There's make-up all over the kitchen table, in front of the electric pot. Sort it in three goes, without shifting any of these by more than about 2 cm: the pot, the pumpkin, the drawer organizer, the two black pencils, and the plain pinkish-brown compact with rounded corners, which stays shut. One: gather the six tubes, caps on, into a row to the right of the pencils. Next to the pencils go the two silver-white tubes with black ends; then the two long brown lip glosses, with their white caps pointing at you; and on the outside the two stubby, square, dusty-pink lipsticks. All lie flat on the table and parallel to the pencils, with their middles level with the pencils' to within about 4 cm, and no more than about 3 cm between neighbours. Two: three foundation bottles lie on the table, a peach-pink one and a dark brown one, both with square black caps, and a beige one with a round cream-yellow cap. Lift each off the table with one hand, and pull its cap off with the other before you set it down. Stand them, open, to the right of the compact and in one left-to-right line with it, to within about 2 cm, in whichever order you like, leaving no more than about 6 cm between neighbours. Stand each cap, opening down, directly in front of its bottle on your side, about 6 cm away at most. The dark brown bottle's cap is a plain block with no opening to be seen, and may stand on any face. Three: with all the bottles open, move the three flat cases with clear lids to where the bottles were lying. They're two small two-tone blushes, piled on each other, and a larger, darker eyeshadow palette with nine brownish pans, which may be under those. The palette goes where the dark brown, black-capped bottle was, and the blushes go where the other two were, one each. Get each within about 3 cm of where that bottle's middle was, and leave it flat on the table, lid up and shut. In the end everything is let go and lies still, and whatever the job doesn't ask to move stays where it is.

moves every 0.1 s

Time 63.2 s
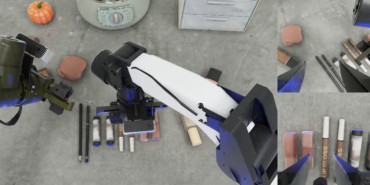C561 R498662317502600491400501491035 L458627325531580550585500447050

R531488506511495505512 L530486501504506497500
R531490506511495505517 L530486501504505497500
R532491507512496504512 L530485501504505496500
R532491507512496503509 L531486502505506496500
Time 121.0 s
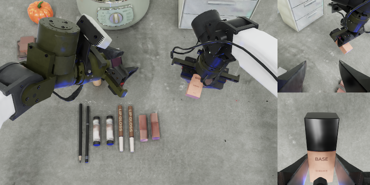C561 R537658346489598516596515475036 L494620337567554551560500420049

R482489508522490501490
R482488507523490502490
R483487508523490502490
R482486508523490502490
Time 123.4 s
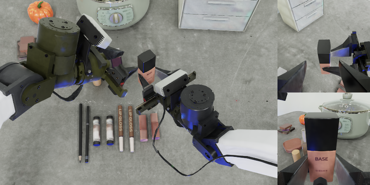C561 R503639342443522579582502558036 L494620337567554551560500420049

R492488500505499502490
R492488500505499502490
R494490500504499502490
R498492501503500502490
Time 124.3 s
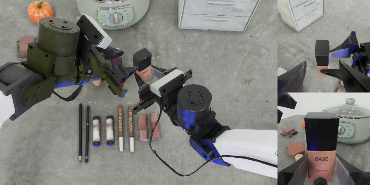C561 R501637342442519579581502559036 L494620337567554551560500420049

R500496501
hold
hold
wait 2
L504503504
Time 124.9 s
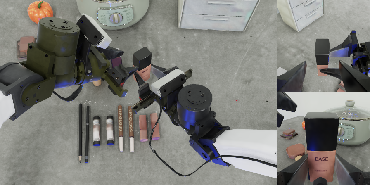C561 R501636342442518579581502559036 L494620338567555551560500420049

L509507507
L514509510
L516508512
L513506511
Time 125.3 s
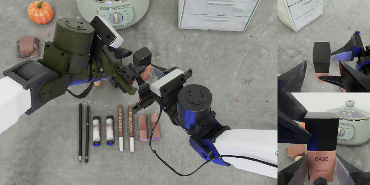C561 R501636342442518579581502559036 L499625341567555550560500420049

L510504509
L508501507
L506501505
L503500503501500499460
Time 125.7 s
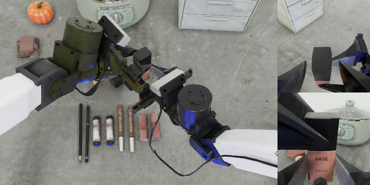C561 R501636342442518579581502559036 L501626343567555550560500420042

L501499502500500500460
L501499501500500500465
L500499500500500500475
L500499500500500500475
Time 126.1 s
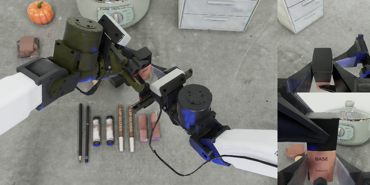C561 R501636342442518579581501559036 L501626344567555551560500420026

L500500500500500500475
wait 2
R500504500499500499490 L500495500501500499490
R500507500 L501490500502500497490
R500513500497500497490 L501481500503500495490
R500519499495500496490 L501472500505501493490
R501527498492500495490 L503465500506501491490
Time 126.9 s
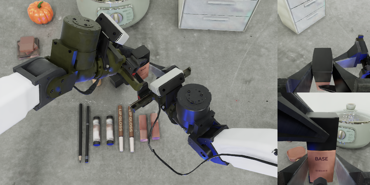C561 R499634343441515579580501560036 L500625344566554552561501421026

R503534498490501493490 L505461500507502489490
R505537497489501492490 L507460499507502488490
R506541497489502492490 L509457499507503488490
R508545497488502491490 L510455498507504489490
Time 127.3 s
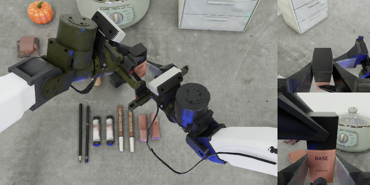C561 R498633343439512578579501561036 L499623344565554554563501422026

R509547497488502491490 L511453498507504489490
R510548497487503490490 L513450498508505488490
R511549497486503490490 L514450498509505487490
R512552497486504489490 L514448498509505487490
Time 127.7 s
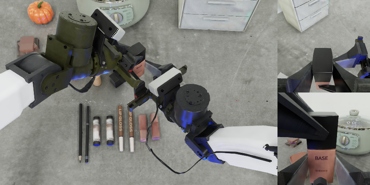C561 R497633343438509578578502562036 L498623344563556553564501423026

R512554497485504489490 L514446498509505487490
R513556497485504488490 L515444498510506486490
R513557497484504487490 L515446498510506486490
R513557496483504487490 L516447498510506486490
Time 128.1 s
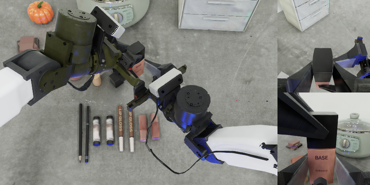C561 R497631343437506578578502563036 L497622344563557553564500423026

R514558497483504487490 L516448498510506486490
R514559497482504486490 L516448498511506486490
R514559497482504486490 L516449498511506486490
R514559497482504486490 L516449499511506485490
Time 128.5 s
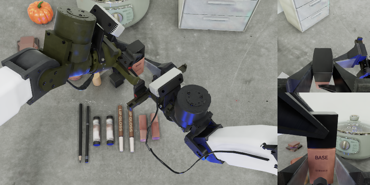C561 R497630343438505578578501563036 L497620344563556553565500424026

R514562496482504486490 L516454498510506486490
R513564496481504486490 L515461498509506488490
R501515497494500497490 L498523502496499505490
R498491502502500503490 L490552508489494512490
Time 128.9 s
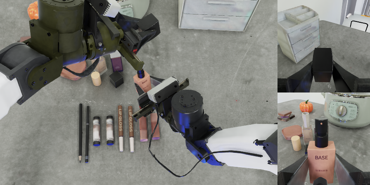C561 R501649342443529577581501559036 L504602343576537554558500418026

R499494500 L491530505494496508490
R500498500 L495509503499498503490
L497505502
L499504501
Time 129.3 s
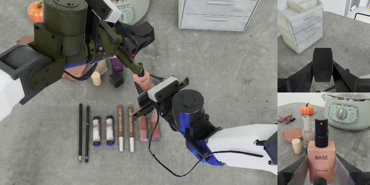C561 R501648342443527577581501559036 L502606344573541555560500420026

L499503500
L500502500
hold
hold
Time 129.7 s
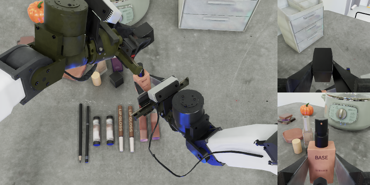C561 R501648342443527577581501559036 L502607344573542555560500420026

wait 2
R499502509500499500490
R497504518501497501490
R496506527503492503490
R495507530505487504490
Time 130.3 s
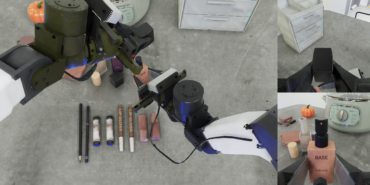C561 R500650350437524574577503564036 L502607344573542555560500420026

R494507531506485505490
R492507530507484505490
R492510528507484505490
R493512524506485504490
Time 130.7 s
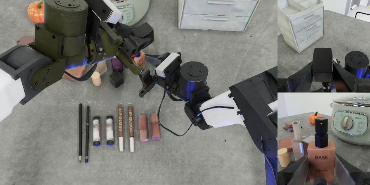C561 R498654363423514562563504577036 L502607344573542555560500420026

R495510515504489502490
R496511510502493501490
R497513508501496501490
R498515507
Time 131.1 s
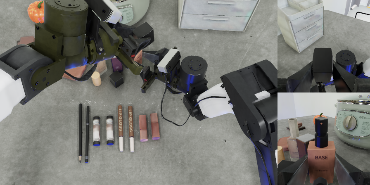C561 R496658367418510556556503583036 L502607344573542555560500420026

R500513507500498500490
R500511504
R500511501
R500511500
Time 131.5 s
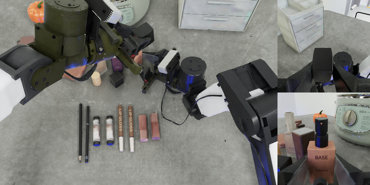C561 R496661369417509555555503583036 L502607344573542555560500420026

R500510500
R500510500
R500510500
R500507500500500500514
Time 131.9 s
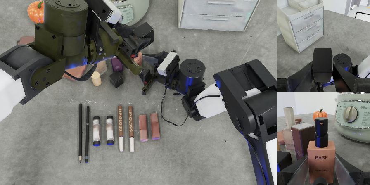C561 R496663369417509555555502583036 L502607344573542555560500420026

R500505500500500500513
R500504500499500499510
R500508499
R501509499497500499500
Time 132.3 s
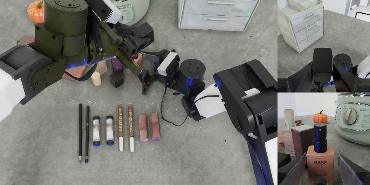C561 R496663369417508555555501583047 L502607344573542555560500420026

R501508499
R500506499
R500506499
R500504499
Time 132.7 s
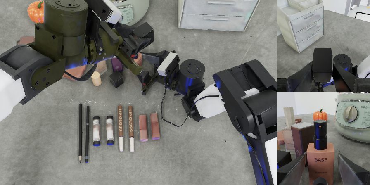C561 R496664369417509555555502583047 L502607344573542555560500420026

R500502500
hold
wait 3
R505498497 L499510502499498501490
R510497494 L498519505498497501490
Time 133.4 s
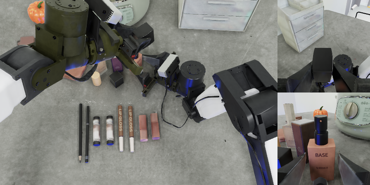C561 R497666368417511555555503583047 L502608344572542555561500421026

R518491489 L497528507494491501490
R524484485 L496531509491486501490
R528484484501500500500 L496529508490482502490
R529485484500501500500 L496527508490481502490
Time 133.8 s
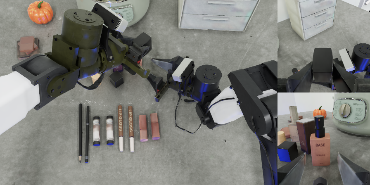C561 R507662362418512555556505583047 L501619347561550561573494432026

R529486484498502500500 L495528507490480502490
R529487483497502500500 L494528508491479502490
R529488484496503500500 L494526508493479502490
R529490484495503500500 L494525508494478502490
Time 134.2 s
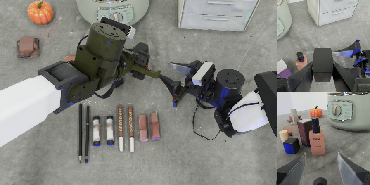C561 R519659356420515558560509580047 L500630349542559569588491454026

R529491484494503500500 L494525509495478502490
R529491483494503499500 L494526508496478502490
R529491483494503499500 L493526508498477502490
R529491483494503499500 L493526508500477503490
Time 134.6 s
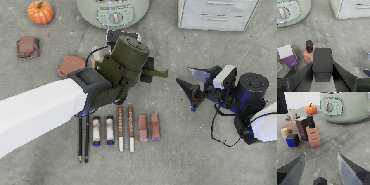C561 R529656351423520561563515576047 L499639351523563574597493476026

R529492483494503499500 L493527508502477503490
R529492483494503499500 L493527508503477503490
R529492483494503499500 L493527508505478502490
R528492483494503499500 L492527508507478502490
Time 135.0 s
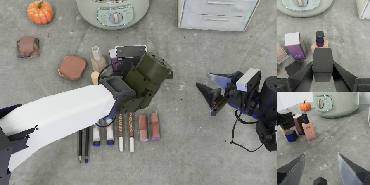C561 R543652344427527563569521570047 L498651353496561579600498506026

R528493482494502499500 L493528508508479502490
R528493482494502499500 L493529508509481502490
R528493482493502499500 L494530506507487502490
R528493481493502499500 L495529505505492501490
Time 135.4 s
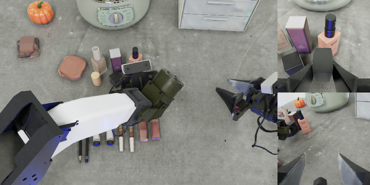C561 R555649338431533564572527564047 L496664355479554581597501525026

R527493481494502499500 L496522504504496500490
R524494483496501499500 L497515502503497500490
R516495488498500499500 L496510501
R512495490499499500500 L496508500
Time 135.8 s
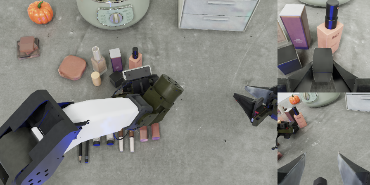C561 R564648333434538564575531559047 L497669356478552582596499527026

R512493491 L496506499
R511493492500499499500 L495506499
R508493493 L495506499
R506494494 L495506499
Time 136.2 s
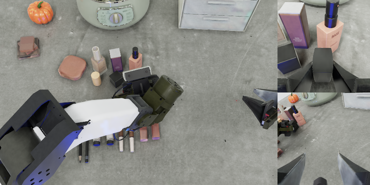C561 R569647331434540564575532558047 L497669356478552583596498527026

R504495496 L495505499
R503495497 L495505499500499502514
R504494497 L495504499499499502512
R505494496 L496503499499499501509
